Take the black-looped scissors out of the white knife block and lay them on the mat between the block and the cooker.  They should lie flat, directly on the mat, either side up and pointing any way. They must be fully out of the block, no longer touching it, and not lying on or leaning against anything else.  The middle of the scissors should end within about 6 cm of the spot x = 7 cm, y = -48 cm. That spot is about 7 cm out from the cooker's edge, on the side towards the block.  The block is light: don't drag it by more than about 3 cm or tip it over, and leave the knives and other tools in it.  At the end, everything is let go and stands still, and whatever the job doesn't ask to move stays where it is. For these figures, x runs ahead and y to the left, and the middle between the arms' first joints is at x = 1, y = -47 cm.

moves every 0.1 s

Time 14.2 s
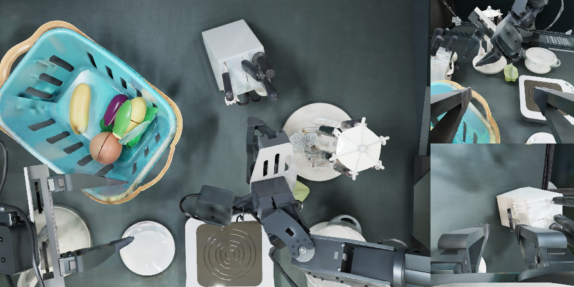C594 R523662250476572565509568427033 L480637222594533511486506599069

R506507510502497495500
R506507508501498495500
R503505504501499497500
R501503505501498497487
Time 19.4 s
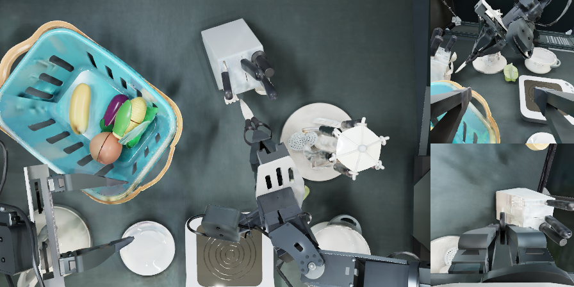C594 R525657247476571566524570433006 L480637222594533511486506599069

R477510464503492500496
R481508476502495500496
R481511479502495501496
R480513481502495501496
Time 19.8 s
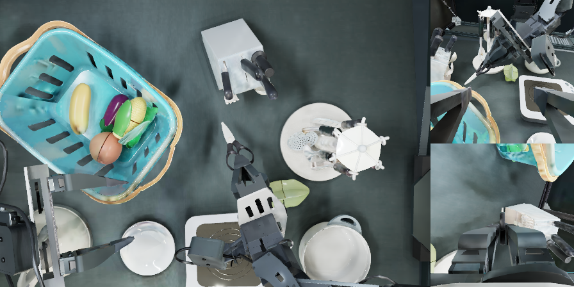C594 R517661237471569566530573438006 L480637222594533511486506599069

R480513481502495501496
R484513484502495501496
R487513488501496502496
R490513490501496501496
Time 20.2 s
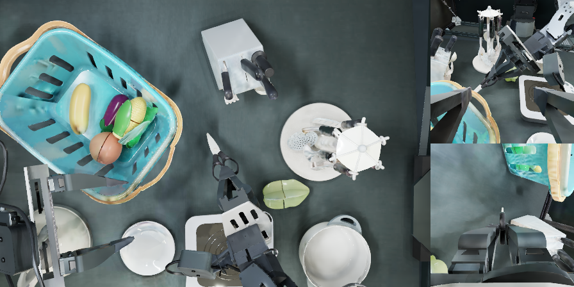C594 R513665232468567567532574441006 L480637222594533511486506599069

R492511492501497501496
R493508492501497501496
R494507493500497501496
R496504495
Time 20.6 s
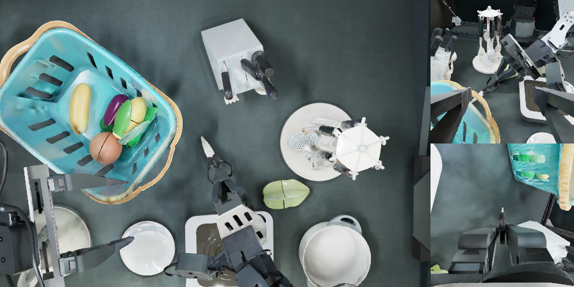C594 R511669231465566566534575443006 L480637222594533511486507599069

R497504497
R499505499500500501496
R499506501
R500504501
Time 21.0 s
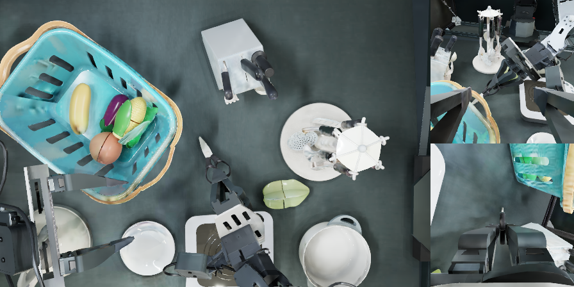C594 R510671231465566566534575443006 L480637222594533511486507599069

R500502500
hold
hold
R503507498496502499509
R505514496493502497500
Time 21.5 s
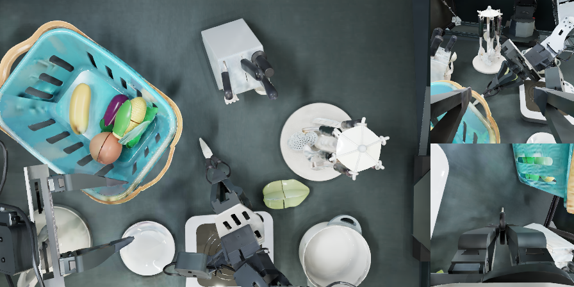C594 R510672230465568565534574442006 L480637222594533511486507599069

R505516494489502495514
R504518493486501494500
R504517495485501493500
R502516495486501494493
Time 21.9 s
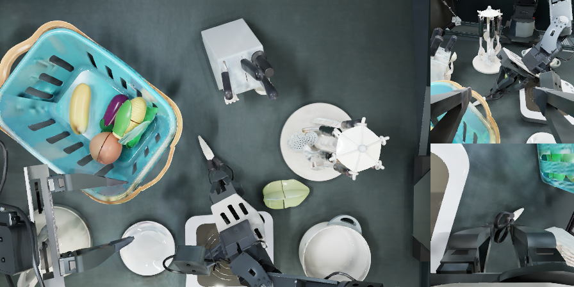C594 R512678228472580554540561431017 L480637222594533511486507599069

R501510495491501497500
R501504495496501499504
R499496495498499500517
R497490495499499502515
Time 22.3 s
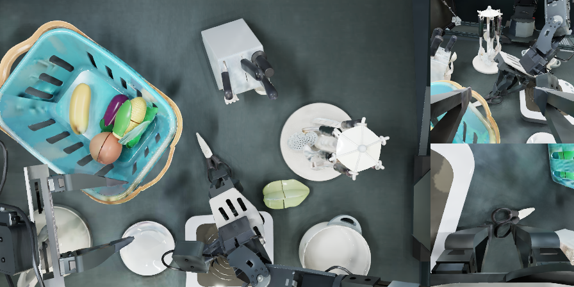C594 R512680227474583550540556427024 L480637222594533511486507599069

R497484493499499502512
R497479493499499503507
R503471492
R508464493499499501500
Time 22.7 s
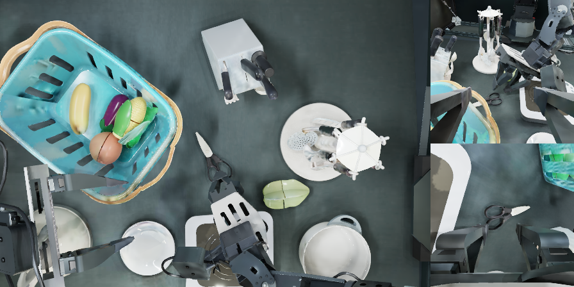C594 R513674226473583549540556427036 L480637222594533511486507599069

R516465493500499500500
R522472493500499498500
R517484493
R510492496
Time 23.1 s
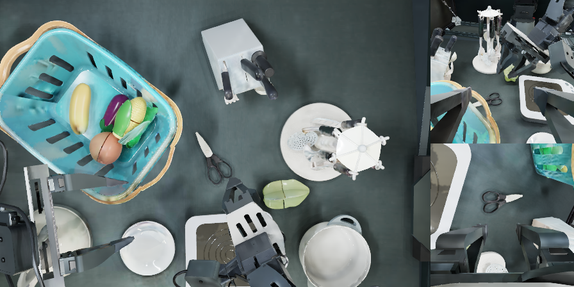C594 R518666225474583549540555427036 L480637222594533511486507599069

R505497497
R503498497
R503498498
R502498497
R502498497
R502498497
R502498497
R502498497
R502498498
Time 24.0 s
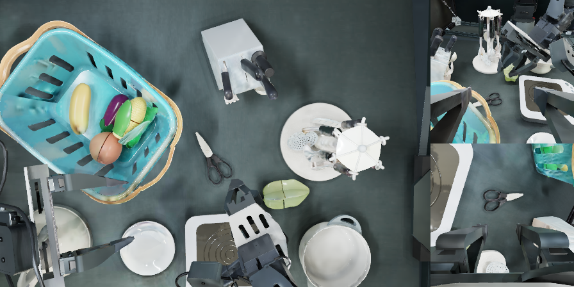C594 R518665224474583549541555427036 L480637222594533511486507599069

R502499499
hold
hold
hold
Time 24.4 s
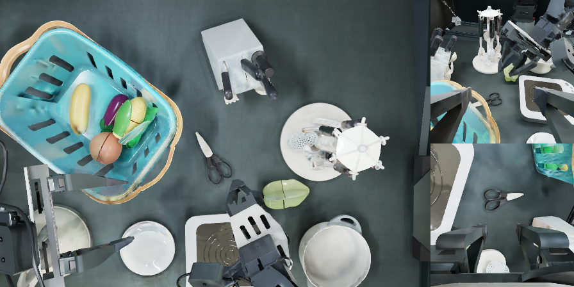C594 R519665224474583549541555427036 L480637222594533511486507599069

hold
hold
hold
hold
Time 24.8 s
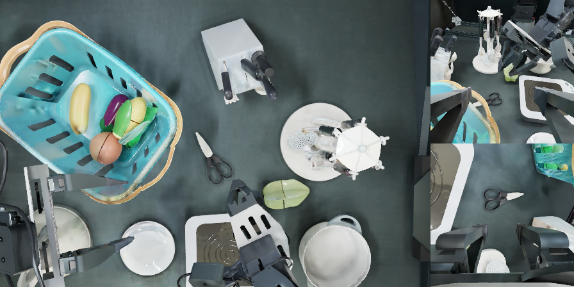C594 R519665224474583549541555427036 L480637222594533511486507599069

hold
hold
hold
hold
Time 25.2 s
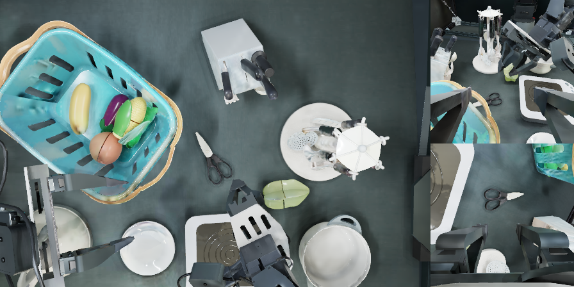C594 R519665224474583549541555427036 L480637222594533511486507599069

hold
hold
hold
hold
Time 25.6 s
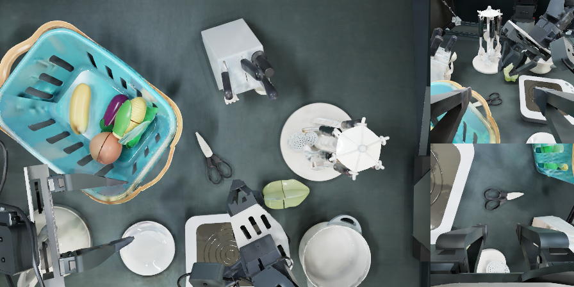C594 R519665224474583549541555427036 L480637222594533511486507599069

done
